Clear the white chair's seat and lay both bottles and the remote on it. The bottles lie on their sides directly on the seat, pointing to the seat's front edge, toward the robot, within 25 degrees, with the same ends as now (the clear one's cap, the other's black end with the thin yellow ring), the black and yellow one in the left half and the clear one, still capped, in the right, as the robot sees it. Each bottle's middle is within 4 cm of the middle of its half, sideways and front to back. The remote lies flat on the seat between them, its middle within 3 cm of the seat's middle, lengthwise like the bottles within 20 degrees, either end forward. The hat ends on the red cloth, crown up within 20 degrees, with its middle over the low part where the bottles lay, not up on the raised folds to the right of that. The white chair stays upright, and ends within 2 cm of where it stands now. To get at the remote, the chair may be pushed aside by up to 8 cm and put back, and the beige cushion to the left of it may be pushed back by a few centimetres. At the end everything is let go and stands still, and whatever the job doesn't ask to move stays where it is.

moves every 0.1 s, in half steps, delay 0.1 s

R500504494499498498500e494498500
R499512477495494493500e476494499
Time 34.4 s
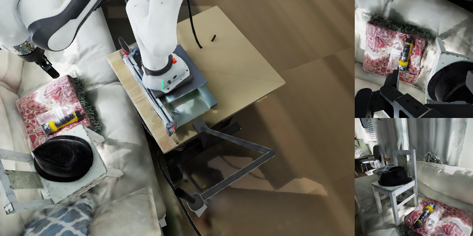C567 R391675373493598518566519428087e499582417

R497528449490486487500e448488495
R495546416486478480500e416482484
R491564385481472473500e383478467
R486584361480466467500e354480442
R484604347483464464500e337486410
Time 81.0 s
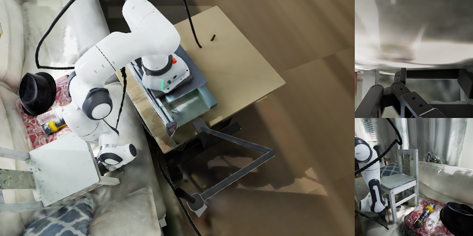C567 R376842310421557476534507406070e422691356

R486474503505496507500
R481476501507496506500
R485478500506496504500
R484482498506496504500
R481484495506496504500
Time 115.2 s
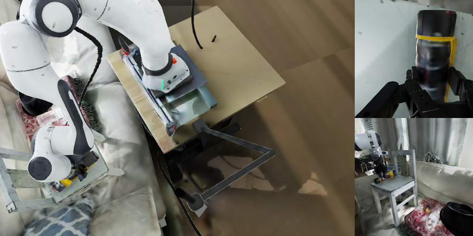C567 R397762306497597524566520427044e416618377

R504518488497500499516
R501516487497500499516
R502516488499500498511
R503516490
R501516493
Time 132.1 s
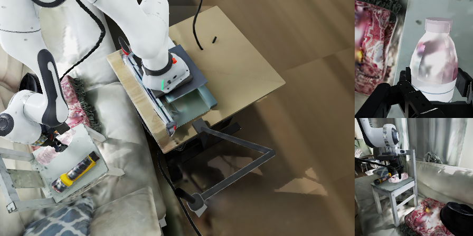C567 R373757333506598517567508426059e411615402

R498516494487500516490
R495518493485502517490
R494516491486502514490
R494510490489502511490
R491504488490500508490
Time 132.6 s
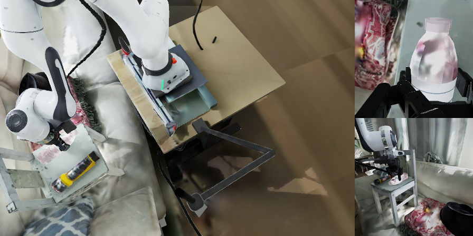C567 R374760334499599513566511426059e412614402

R490500487493500505515
R490498487493500505516
R490498487495500504515
R491498484493500505510
R493496481495500504500
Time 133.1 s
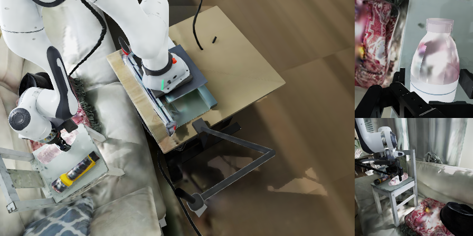C567 R374761334497599512566511426073e412614402

R494494485
R496496491
R496498495
hold
hold
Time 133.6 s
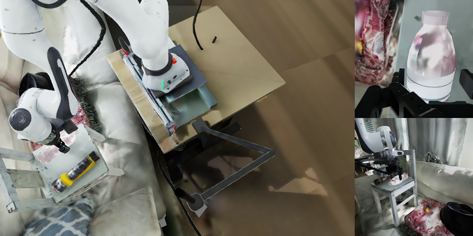C567 R373760332495599510566511426074e412613401

hold
hold
R500480496
R502460495
R503428492
R509402494
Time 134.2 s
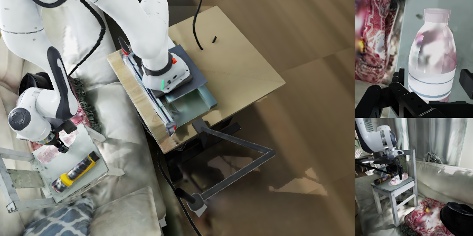C567 R372759331494599509566511425074e413612401

R510400509
R510408526505498496500
R511434534502500495500
R514454535500502494500
R511464539491512495500
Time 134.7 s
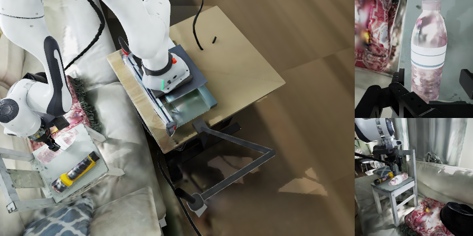C567 R370744330493599507564510424074e420604405

R508466538481520497500
R498460548468530500500
R491456564460540501500
R486456574458544502500
R485456575458544504500
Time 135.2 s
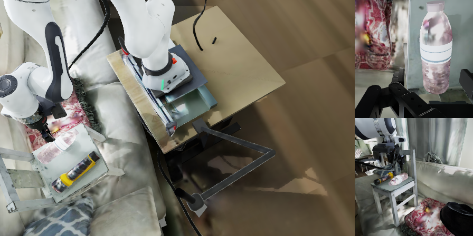C567 R367738337492599491551497414074e426599413

R490462562465538503500
R496466549470534501500
R500472532478526500500
R501476519483520500500
R504482509489512500500
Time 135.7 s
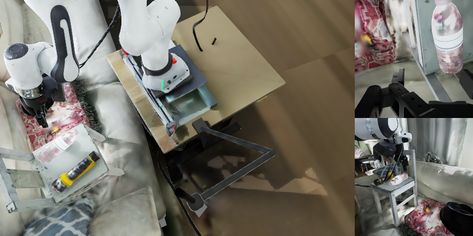C567 R363733348485595473532479408074e432596424

R505486502496508500500
R506488498
R503488497e510494504
R503488497e509494505
R502488499
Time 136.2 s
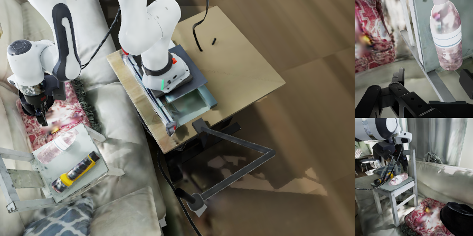C567 R363732349484594471529476407074e433596425

R501492504
R501496508
R500500506
R501502504
hold
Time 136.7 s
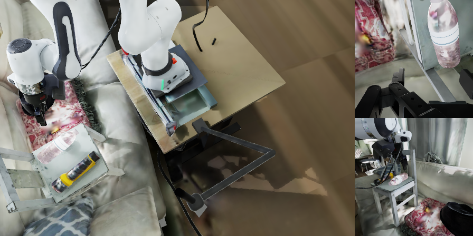C567 R364731349484594470528476407074e434595426

hold
hold
hold
hold
hold
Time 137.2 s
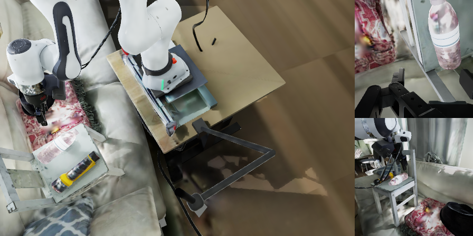C567 R364731349484594471528476407074e434595426

R499500498e497502503
R507504491502498499500e497502497
R520510481504496499500e493502488
R537518468506492500500e490500476
R554526457510490498500e489498461
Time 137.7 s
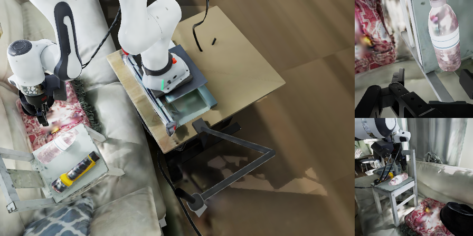C567 R365732348484595473529478407074e433595425

R571534450513488499500e487496447
R581538450517486500500e490494437
R589540454519484503500e496490426
R593540457520484507500e502488419
R597538462521484509500e509486415
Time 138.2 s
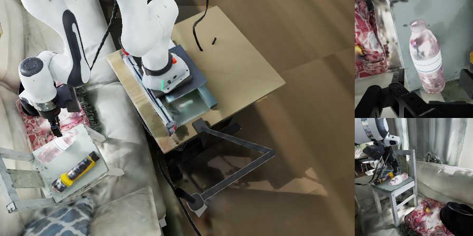C567 R379738338486597480538486409074e431595417

R598536465520482512500e515484412
R596532470519482514500e524484413
R594528476516480517500e530482413
R588524478512480519500e536482417
R583520482508480520500e542482421
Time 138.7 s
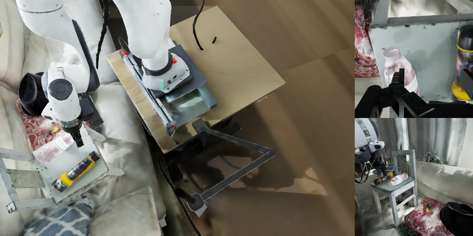C567 R396744331480597489549500413074e433593402

R577514482506480521500e544484427
R573510484504480520500e549484433
R569506483501480519500e549484440
R565504485498480516500e549486446
R559502487497480514500e549486455
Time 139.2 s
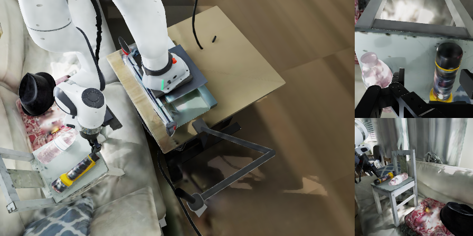C567 R408746325467593487559510420074e439591389

R555502491496482512500e545488461
R549502493496484510500e539490469
R544502497496486506500e533492476
R540504503497490503500e528494483
R532506509500492500500e519496488
